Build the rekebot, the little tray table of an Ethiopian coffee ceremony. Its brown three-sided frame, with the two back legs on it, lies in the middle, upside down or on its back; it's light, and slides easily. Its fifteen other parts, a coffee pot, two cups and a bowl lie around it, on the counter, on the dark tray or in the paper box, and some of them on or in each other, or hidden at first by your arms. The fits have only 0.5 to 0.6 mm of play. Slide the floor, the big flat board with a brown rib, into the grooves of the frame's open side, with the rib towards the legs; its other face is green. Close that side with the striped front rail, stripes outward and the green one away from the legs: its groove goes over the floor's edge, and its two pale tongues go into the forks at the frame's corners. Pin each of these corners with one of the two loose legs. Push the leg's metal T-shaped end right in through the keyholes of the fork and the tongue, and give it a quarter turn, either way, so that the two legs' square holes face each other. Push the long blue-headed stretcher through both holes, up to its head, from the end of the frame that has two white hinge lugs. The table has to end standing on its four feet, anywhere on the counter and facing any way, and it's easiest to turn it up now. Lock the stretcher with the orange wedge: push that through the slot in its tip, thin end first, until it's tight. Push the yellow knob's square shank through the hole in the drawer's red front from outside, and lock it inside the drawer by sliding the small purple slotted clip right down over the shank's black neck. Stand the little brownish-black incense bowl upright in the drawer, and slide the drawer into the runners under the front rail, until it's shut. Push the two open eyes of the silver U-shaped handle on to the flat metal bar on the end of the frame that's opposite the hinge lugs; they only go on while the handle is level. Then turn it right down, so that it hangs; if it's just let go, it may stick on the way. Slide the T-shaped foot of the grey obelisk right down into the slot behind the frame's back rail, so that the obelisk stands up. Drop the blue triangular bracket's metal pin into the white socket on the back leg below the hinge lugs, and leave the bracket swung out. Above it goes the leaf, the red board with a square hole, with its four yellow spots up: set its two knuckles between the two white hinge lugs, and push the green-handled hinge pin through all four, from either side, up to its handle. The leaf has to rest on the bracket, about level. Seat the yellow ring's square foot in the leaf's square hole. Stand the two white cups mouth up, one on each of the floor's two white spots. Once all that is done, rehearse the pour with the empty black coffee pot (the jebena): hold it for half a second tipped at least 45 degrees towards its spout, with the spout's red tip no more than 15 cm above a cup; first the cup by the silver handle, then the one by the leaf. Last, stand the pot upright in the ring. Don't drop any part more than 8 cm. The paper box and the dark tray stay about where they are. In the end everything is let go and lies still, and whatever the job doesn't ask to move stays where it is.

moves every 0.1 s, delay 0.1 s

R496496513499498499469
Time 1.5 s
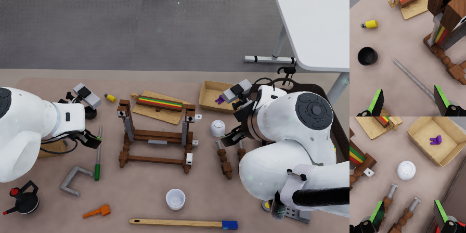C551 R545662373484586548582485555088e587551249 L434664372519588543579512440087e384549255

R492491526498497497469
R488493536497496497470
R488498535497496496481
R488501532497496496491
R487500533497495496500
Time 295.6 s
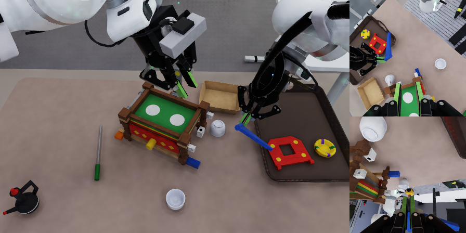C551 R544645365452573452578510438008e593560285 L507599354547587484434522428028e397552272

R482485495486509501493 L519517497502504497500
R477480495483509502493 L515514498501502498500
R479482498483509502493 L506506500
R480484497483508501493 L497496501
R479485496483507500493 L496498500
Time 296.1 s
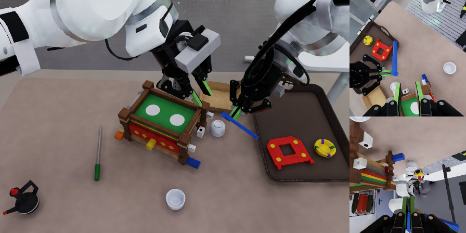C551 R535637364442557442567493426008e595564292 L513603353549585484432526431028e401553273

R478487496482506500493
R478488497482507500493
R480491496483506500493
R482492495485504499493
R485494496489503499493
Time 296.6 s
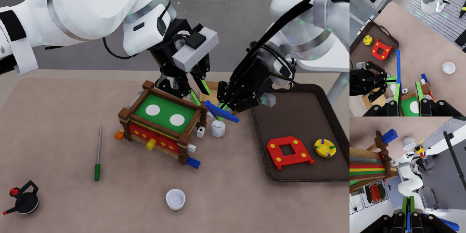C551 R525632362435537434557468425008e597568299 L513603353549585483432526431028e401553273

R488497498493502500493
R491498496495501500493
R491499495496501500493
R492499496496501500493
R493499497496501500493
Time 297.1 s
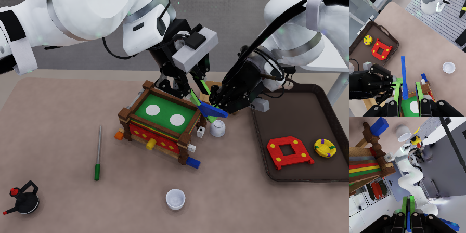C551 R519631360433530432555458427008e596570301 L513603353549585484432526431028e401553273

R493499497496501500493
R492500496497501500493
R495500497
R497499499
R498498500
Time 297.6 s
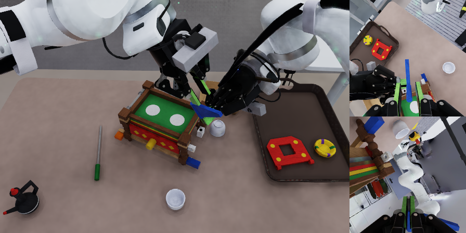C551 R517631359432526432554455429008e596571301 L513603353549585484432526431028e401553273

R499498500
hold
hold
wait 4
L504507498
L507513497500501499500
